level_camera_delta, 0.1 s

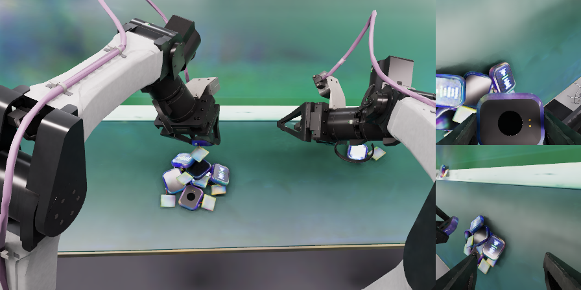R 179 574 379, -68 64 36, 73 62 29, 53. L 10 596 357, 45 88 -12, 84 -47 -27, 49. Camera 715, 5 86 50, 100 -6 0

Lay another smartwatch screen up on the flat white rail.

R466473509534484513501 L506464517493477451490
